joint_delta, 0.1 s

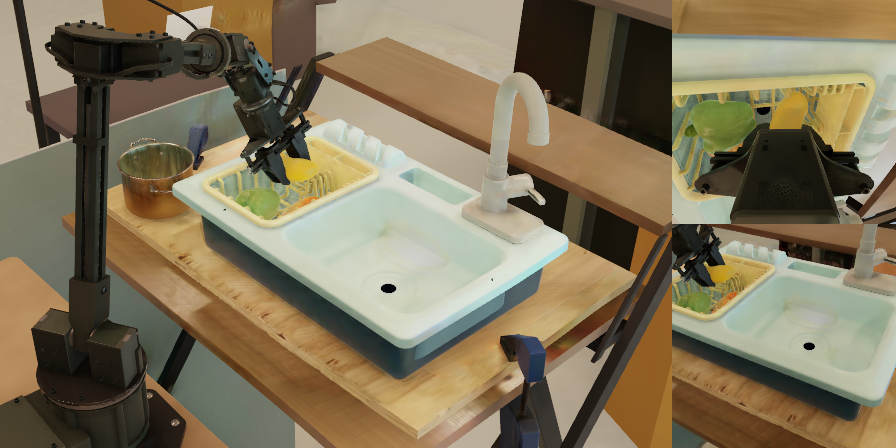R joints 31 15 6 -23 63 -54, 345 141 93, 29 -23 -93, 96 10 27, 28. Camera -275 -656 665, 55 63 -54, 76 -65 1

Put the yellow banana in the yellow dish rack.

R502511518500474503472
